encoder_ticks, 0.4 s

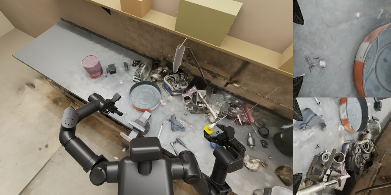R joints 22 -24 -71 -152 6 74 96, 267 -453 283, 77 26 -58, 36 -93 5, 95. L joints 66 134 49 -94 98 44 -4, 518 228 76, 25 -22 -94, -70 -72 -2, 95. Camera -48 -15 1302, 49 -1 -87, -4 -100 -1
2303,1775,1235,317,2119,2888,3135,95,2794,3576,2609,978,3160,2550,2006,95

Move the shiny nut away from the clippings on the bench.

2303,1775,1235,317,2119,2888,3135,95,2830,3654,2613,1009,3225,2544,2046,95
